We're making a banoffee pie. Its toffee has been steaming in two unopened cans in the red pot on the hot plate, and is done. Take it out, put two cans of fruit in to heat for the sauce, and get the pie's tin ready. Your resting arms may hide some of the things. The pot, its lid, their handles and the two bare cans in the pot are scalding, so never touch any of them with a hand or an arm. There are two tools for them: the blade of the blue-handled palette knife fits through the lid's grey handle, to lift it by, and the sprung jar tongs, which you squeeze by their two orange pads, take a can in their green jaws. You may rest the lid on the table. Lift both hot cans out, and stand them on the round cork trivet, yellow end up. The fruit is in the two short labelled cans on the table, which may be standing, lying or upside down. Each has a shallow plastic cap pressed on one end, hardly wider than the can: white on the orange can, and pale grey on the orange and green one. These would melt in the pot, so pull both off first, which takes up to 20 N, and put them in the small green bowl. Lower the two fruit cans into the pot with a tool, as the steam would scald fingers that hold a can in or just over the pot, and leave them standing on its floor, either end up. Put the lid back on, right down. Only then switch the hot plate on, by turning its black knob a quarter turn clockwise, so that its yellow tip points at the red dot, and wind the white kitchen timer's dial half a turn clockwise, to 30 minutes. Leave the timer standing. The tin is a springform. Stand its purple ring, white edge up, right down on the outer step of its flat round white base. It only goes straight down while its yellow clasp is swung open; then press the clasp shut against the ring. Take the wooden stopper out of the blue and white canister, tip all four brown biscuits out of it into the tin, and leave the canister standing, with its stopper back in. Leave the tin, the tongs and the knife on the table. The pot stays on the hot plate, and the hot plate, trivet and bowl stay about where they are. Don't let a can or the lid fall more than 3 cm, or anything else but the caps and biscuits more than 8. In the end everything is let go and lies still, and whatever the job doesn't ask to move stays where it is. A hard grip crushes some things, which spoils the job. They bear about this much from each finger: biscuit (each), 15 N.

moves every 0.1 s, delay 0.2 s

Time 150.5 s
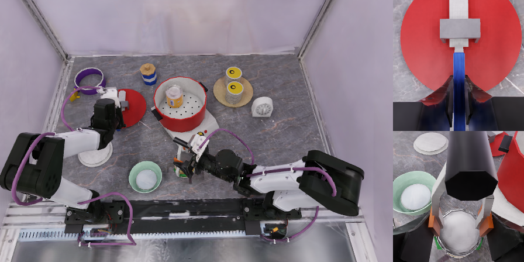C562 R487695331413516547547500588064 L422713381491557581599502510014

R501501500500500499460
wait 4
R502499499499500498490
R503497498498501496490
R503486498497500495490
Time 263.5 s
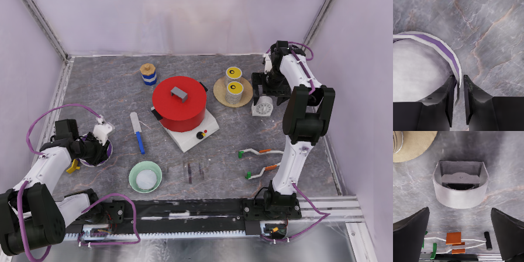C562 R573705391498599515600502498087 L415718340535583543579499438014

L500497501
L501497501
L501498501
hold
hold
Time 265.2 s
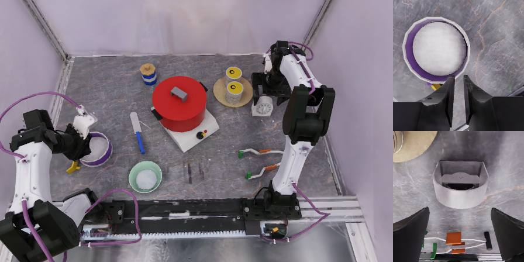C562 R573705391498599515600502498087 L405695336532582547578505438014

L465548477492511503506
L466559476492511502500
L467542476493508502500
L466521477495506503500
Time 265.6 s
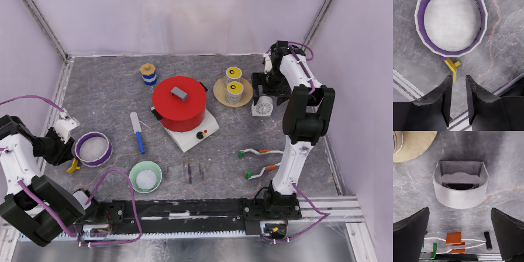C562 R573705391498599515600502498087 L391700330533586540576501435021

L476507483497505504500
L487501488497505503500
L498500492497506502500
L502501493496504500500
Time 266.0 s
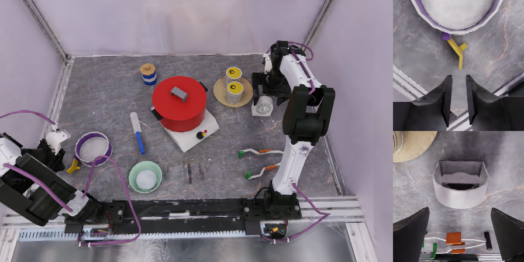C562 R573705391498599515600502498087 L383705325531587539575502434021

L503501493495503499500
L503501492495502499500
L503501493495501499500
L503501495496501499500
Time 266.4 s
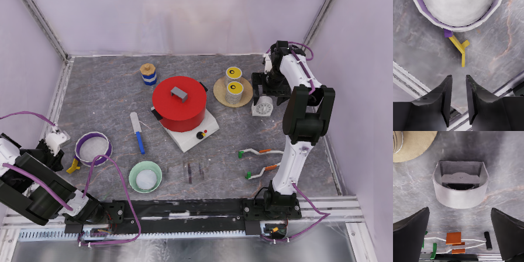C562 R573705391498599515600502498087 L382705325531587538573504432021

L502501497
hold
hold
hold
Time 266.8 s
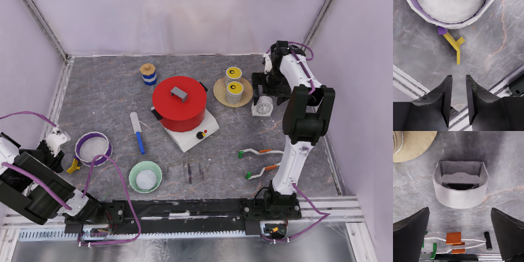C562 R573705391498599515600502498087 L382706323532588535572501431021

hold
L499506504502500501500
L499513507503500501500
L500521508503500500500
L502527507
L503524506
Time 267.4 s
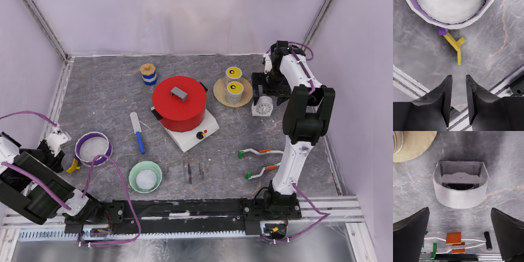C562 R573705391498599515600502498087 L382706324532588535572502430021

L503520506503499499500
L503517506503498500500
L504514504502498499500
L505514503502498498500
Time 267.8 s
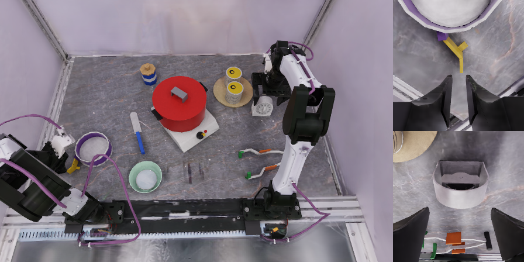C562 R573705391498599515600502498087 L382712325532588534570502429021

L504513503502497498500
L505515502501497498500
L505512502501497498500
L506512502501498497500
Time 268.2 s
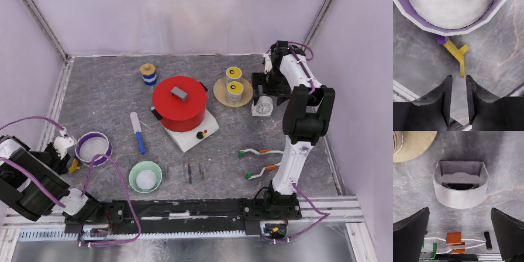C562 R573705391498599515600502498087 L382715326532588535570503429021

L507512501501498497500
L508512500501498497500
L507509500501498497500
L506506501501497497500
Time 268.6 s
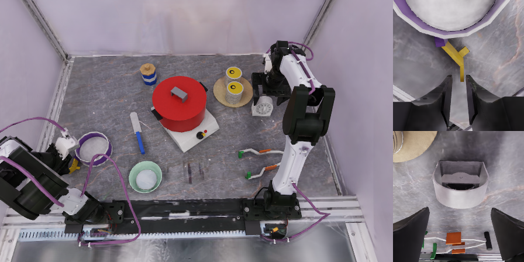C562 R573705391498599515600502498087 L383717326532588534570502429021

L505505501501497497500
L505505501501497498500
L505505501501498498500
L505504501501498498500
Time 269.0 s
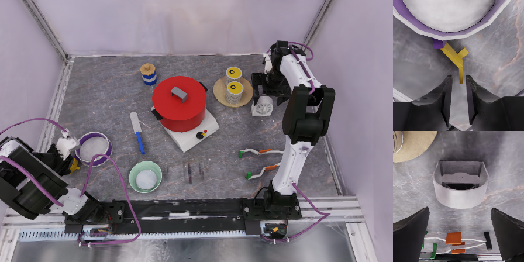C562 R573705391498599515600502498087 L383718326532588534570502429021

L504502502
L502501502
L501500502
hold
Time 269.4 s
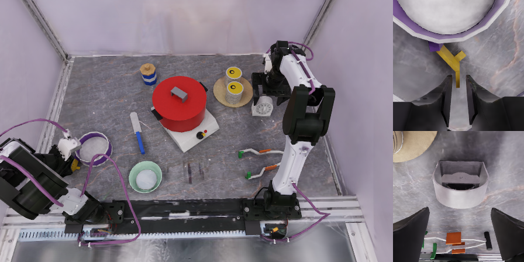C562 R573705391498599515600502498087 L384719326533588535572500430021

hold
hold
hold
hold
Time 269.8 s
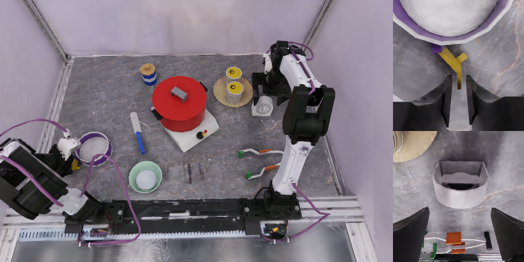C562 R573705391498599515600502498087 L384719326533587536572501431021

L503500498500495500492
L505500498500489499493
L508500496499483499494
L509498497500479500500
L509498498500476500500
L509499499500475500500
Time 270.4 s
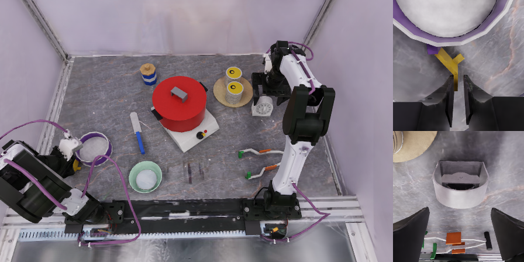C562 R573705391498599515600502498087 L387719325531587538578499437014

L508499500499474500500
L506499500499474500500
L505500500498473500500
L502500499498472501500
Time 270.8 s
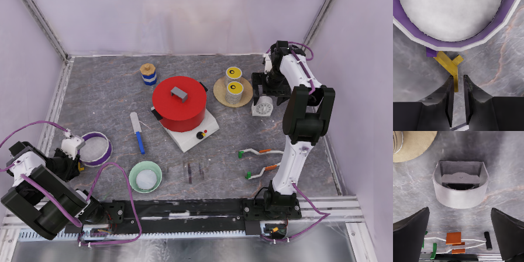C562 R573705391498599515600502498087 L391719324523587544589499455014

L502501499497472502500
L500501499497471502500
L499501500497470503500
L498501500498469503500
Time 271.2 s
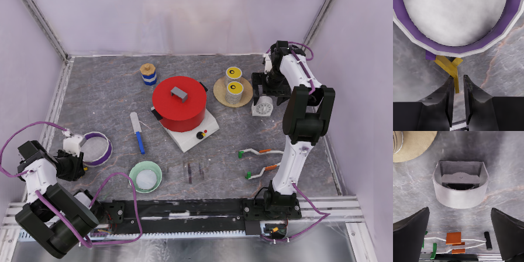C562 R573705391498599515600502498087 L395719325515587548597497475014

L497500501498469504500
L496499502499469504500
L494499504499469504500
L493499505500468504500
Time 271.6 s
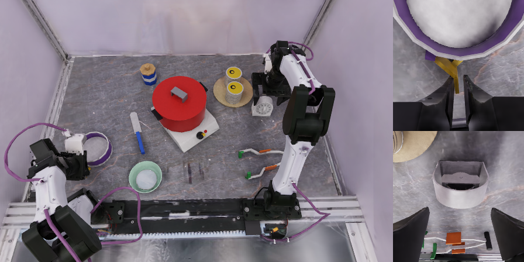C562 R573705391498599515600502498087 L399719324504588548600497497014

L492498507501468505500
L492498508501468505500
L492497509502468506500
L491496510503467506500
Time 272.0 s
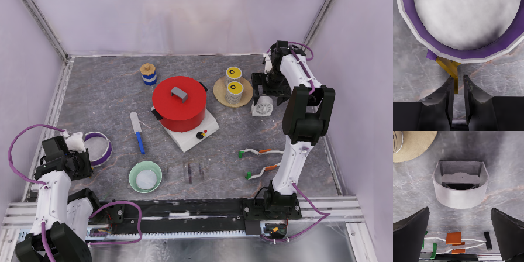C562 R573705391498599515600502498087 L401720325494589546598496519014

L491496511503467506500
L490496513504467506500
L489494514504468506500
L489491517506469507500
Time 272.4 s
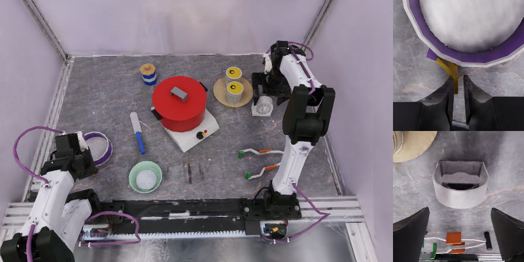C562 R573705391498599515600502498087 L404720325485590541591497540014

L487488518507476507500
L488486520508480507500
L488485521508484507500
L489486519507488507500
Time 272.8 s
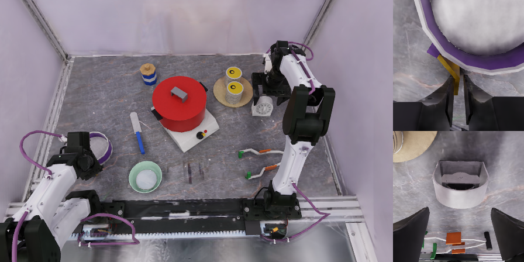C562 R573705391498599515600502498087 L405723325477592533581499559014

L488485519508492507500
L487486517508493507500
L487486516507495507500
L487486516507495508500
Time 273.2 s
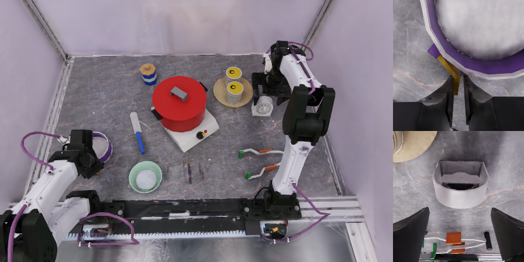C562 R573705391498599515600502498087 L406723326475592531576499565014

L487486515507496508500
L488488514506497507500
L490492510504498505500
L493496505503499504500
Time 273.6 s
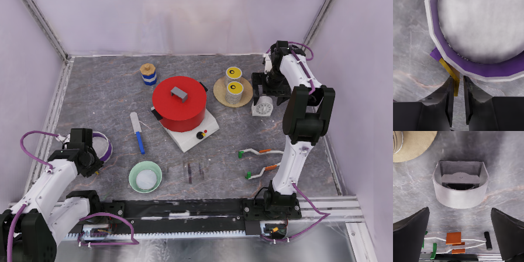C562 R573705391498599515600502498087 L404721328471590533574500567014

L496498503
L497498503
L498499502
L499499502
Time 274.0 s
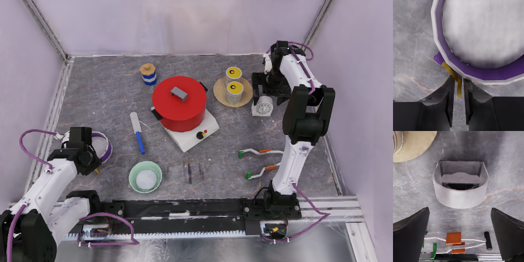C562 R573705391498599515600502498087 L403720329468588534574501568014

hold
hold
hold
hold
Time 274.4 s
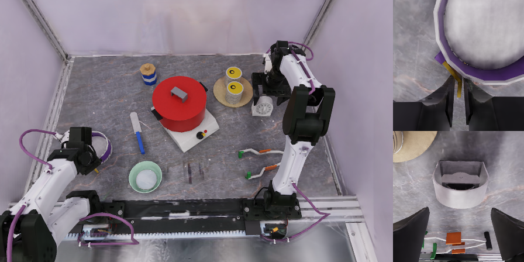C562 R573705391498599515600502498087 L402719329466588535573501568014

L504500498499503499500
L507500495499506499500
L511500494499507499500
L514501491498508499500
L513504492496499499500
L509506492495490499500
L506507493494483498500
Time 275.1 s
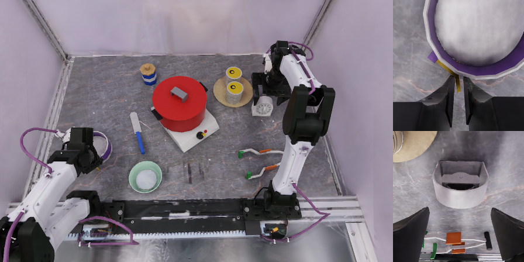C562 R573705391498599515600502498087 L405717331469585541577498563014

L504505495495479498500
L504503496496478498500
L504502497497478498500
L503501498498478499500
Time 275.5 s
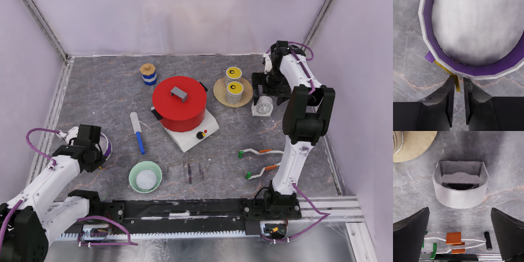C562 R573705391498599515600502498087 L406718332464587535569500572014

L501501499498478499500
L501501498497481500500
L500501497497484500500
L499501495497489501500
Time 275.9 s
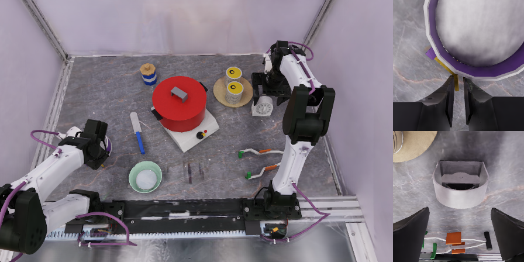C562 R573705391498599515600502498087 L408718334460587528555499583014

L498502492497493501500
L498502491496495501500
L498502491496497501500
L498502490495498502500
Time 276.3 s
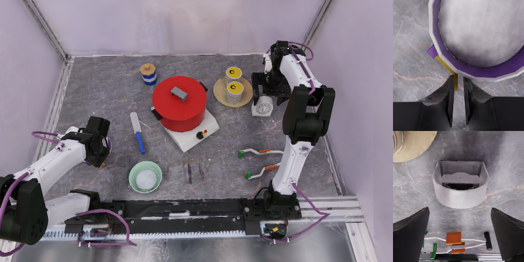C562 R573705391498599515600502498087 L408718335459588525547497588014

L498502490495498502500
L498502491496499502500
L498501492496500501500
L499501494
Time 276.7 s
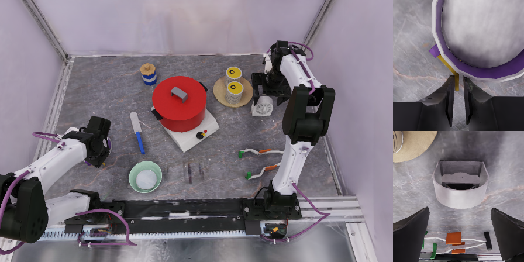C562 R573705391498599515600502498087 L408719334457587522545499589014

L500501496
L501500498
hold
hold
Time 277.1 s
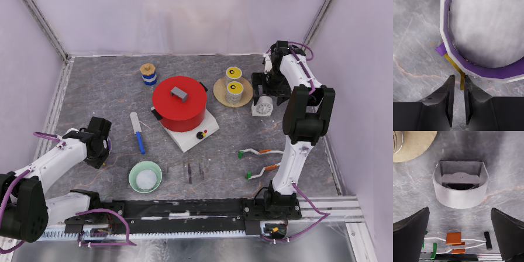C562 R573705391498599515600502498087 L407719333456588520545502590014

hold
hold
L502500500500503500510
L503499500499506500510
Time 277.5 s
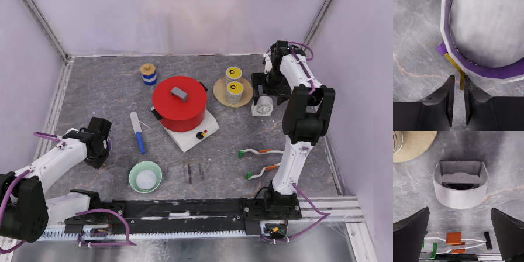C562 R573705391498599515600502498087 L407719332456588520545502590014

L502499500499505500508
L501499499499503500500
L502496497
L503492495
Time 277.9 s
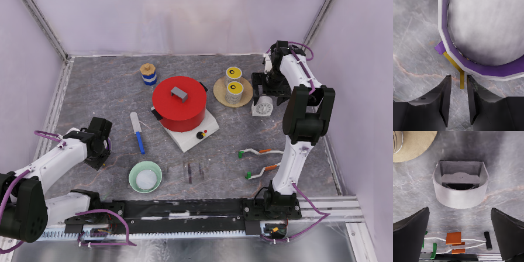C562 R573705391498599515600502498087 L408719332456588520547503588023

L506485492499500500500
L508480490
L514469493500500500500
L517461495502501501500
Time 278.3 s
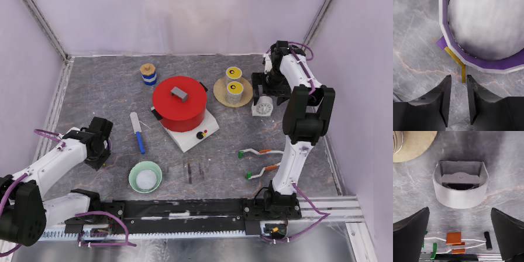C562 R573705391498599515600502498087 L409716331457588521550504587023

L519463520507507502500
L519471542511513504500
L516480557513517506500
L517484566514521507500
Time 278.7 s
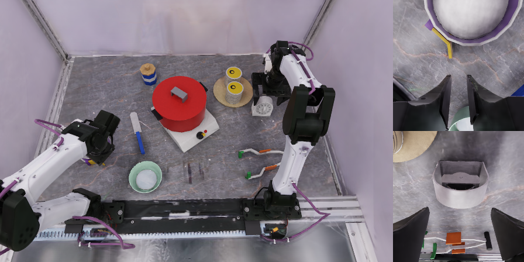C562 R573705391498599515600502498087 L416705335459587528556499583023

L520482573516523507522
L521479578518524506522
L523478580518524506516
L523477580519525506500
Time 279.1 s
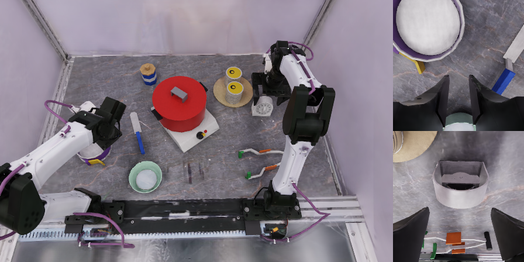C562 R573705391498599515600502498087 L421701351462582543570496571036

L522475581520524506500
L523475581520525505500
L524474581520525504500
L526474581520526503500
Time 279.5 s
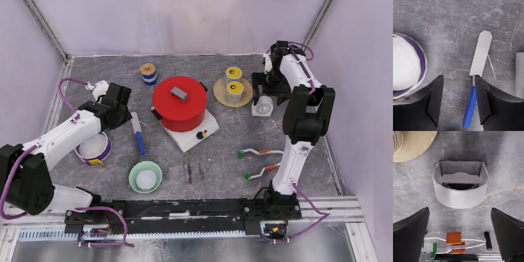C562 R573705391498599515600502498087 L427697371468573560585494553045

L527474579520526503500
L528473579520527502500
L528474578521527502500
L528473577521527502500
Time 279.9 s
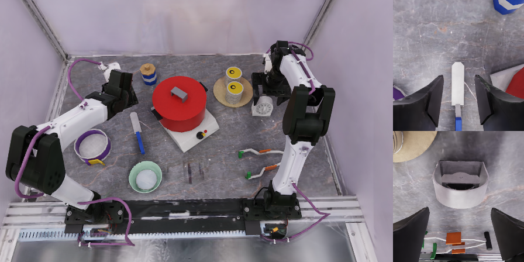C562 R573705391498599515600502498087 L433693391479564574595494532045

L528474574521527503500
L528474573521528503500
L527475571522528503500
L526476569522527502500
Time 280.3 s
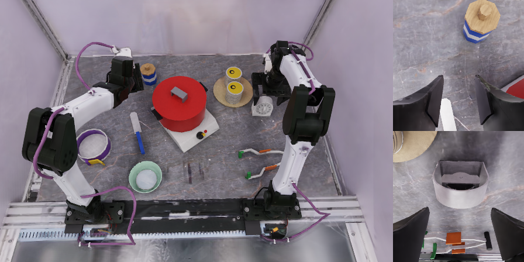C562 R573705391498599515600502498087 L439691410495555584599495509045

L521479560520523502500
L518481551517519501500
L513480534514514500500
L508480522512510499500
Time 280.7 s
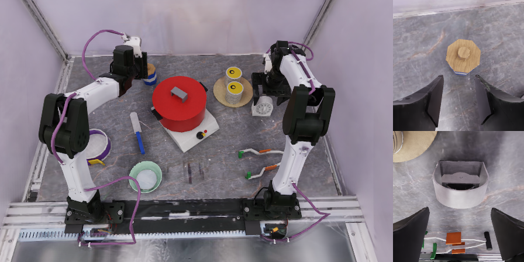C562 R573705391498599515600502498087 L444691428510545589599499489045

L505480513510507498500
L503481512510505498500
L501482511509504497500
L501482511509503497500
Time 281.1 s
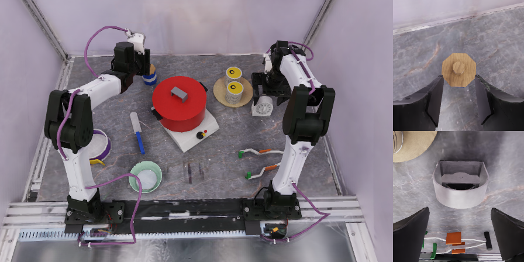C562 R573705391498599515600502498087 L447691432516543589598501481045

L501484510508503497500
L501488508506502498500
L502491505504501499500
L502495503
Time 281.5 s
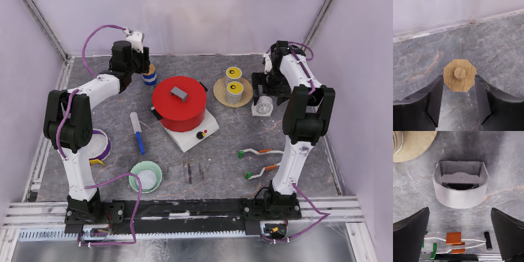C562 R573705391498599515600502498087 L446688434519538591598501479045

hold
L500502500
L500504499
L499504499
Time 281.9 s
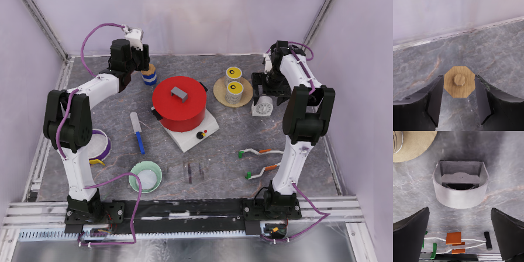C562 R573705391498599515600502498087 L447685436520534592598501478045

L499503499
L499502499
L499502499
L499502499
L498502499
L499502499
L501508501500500500500
L502514503501501499500
L502521505
L502525506
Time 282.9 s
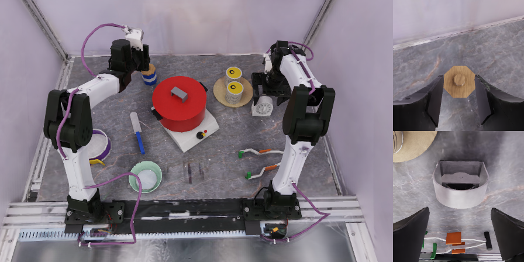C562 R573705391498599515600502498087 L447686436520535592598501478045

L502522504
L502520502
L501517501
L501516500
